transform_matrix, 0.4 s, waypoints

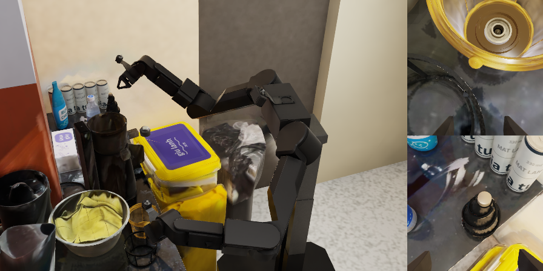R 713 -540 218, 63 -32 -71, -44 -90 1, 62. L 629 292 67, 31 -47 -83, -85 -53 -1, 35. Base. Camera 625 1448 1262, -12 -82 -56, -99 15 0
right matrix: 0.638 -0.440 0.632 0.713 -0.304 -0.898 -0.318 -0.540 0.707 0.010 -0.707 0.218; gripper: 0.062
left matrix: 0.437 -0.846 0.307 0.629 -0.701 -0.534 -0.473 0.292 0.564 -0.009 -0.826 0.067; gripper: 0.035
base: 0.000 0.000 0.000

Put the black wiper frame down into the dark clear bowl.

right matrix: 0.640 -0.435 0.633 0.713 -0.299 -0.900 -0.316 -0.540 0.707 0.013 -0.707 0.218; gripper: 0.061
left matrix: 0.433 -0.845 0.314 0.628 -0.701 -0.535 -0.472 0.292 0.567 -0.016 -0.824 0.064; gripper: 0.000
base: 0.000 0.000 -0.001
